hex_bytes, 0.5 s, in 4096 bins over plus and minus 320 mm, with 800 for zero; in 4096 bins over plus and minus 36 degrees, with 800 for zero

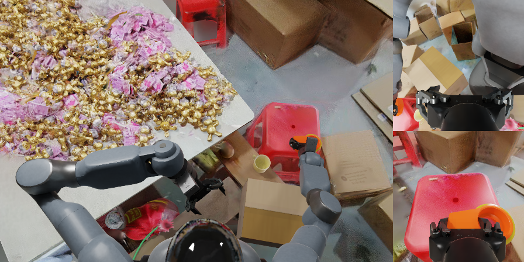R 500 1546 587, 11 75 65, 99 0 -17, 70. L 41 1108 185, 46 84 -29, -78 23 -58, 103. Camera 1595, -1 92 38, 100 2 0

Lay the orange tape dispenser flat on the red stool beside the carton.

7E98028207C781C83EB65800800800800800800000
